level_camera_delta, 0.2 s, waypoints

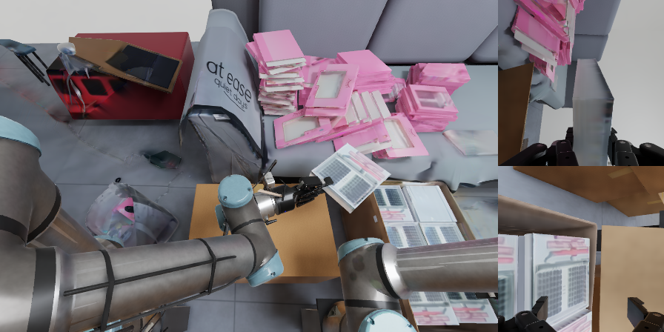R 692 785 20, -77 64 0, -64 -77 -1, 87. L 218 564 287, 95 0 31, -1 -100 5, 37. Camera 778, -1 85 53, 100 1 0

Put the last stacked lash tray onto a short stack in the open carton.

R500500500500500500501 L510492484505498502463
